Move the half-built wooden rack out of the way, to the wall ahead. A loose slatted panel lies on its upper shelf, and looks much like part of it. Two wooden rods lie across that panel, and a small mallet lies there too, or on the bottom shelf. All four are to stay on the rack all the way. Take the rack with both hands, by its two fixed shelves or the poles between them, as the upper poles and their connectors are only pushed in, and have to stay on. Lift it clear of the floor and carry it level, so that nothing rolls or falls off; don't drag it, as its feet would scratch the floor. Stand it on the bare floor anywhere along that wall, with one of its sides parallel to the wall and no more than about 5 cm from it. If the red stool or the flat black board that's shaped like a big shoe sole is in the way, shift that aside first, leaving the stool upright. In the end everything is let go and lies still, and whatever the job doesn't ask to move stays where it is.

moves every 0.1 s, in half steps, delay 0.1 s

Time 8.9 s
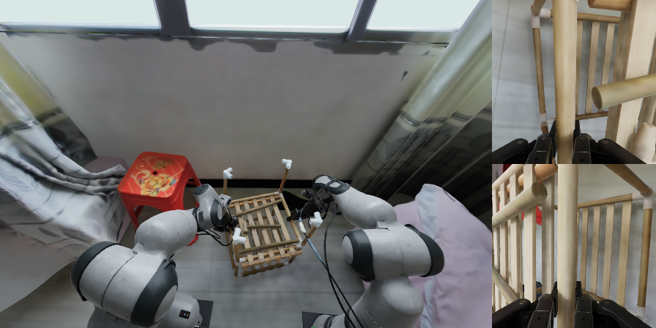C549 R565757376428569490567572517021e595632294 L488757359533594491592470526020e440622275

R468502545502506500490 L469498553
R468506545500506500490 L469500555498506500490
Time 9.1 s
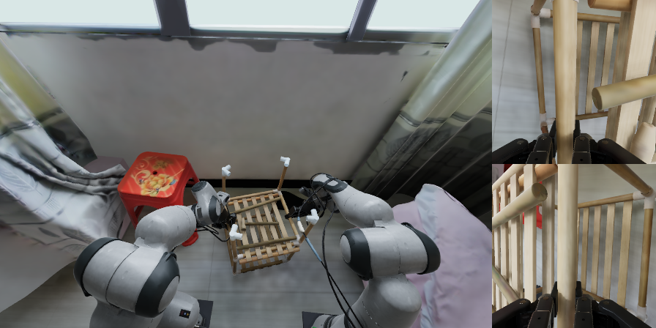C549 R562756380428569492567572516021e594632295 L485757364534594491592469524020e440623278

R474506545500506500490 L475500555498506500490
R473502549500506500490 L474498559500506500490
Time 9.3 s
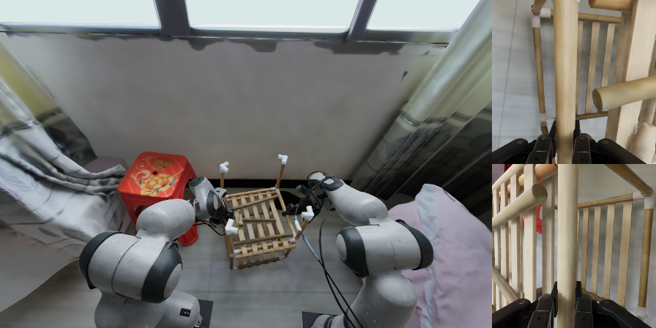C549 R559756384428569493567572515021e592634297 L482757370533594490592469523020e440623283

R471504551500506500490 L474500559500506500490
R473504549500506500490 L476500559500506500490
